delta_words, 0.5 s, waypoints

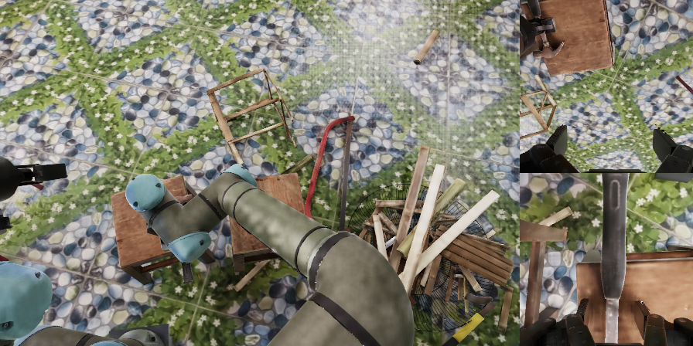R -226 927 234, 0 100 0, -97 0 -25, 52. L -426 587 259, -4 89 46, -99 1 -12, 88. Camera 1187, 0 91 40, 100 0 0

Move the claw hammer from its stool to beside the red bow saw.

R up 1 near 1 tipaway 0 close 45
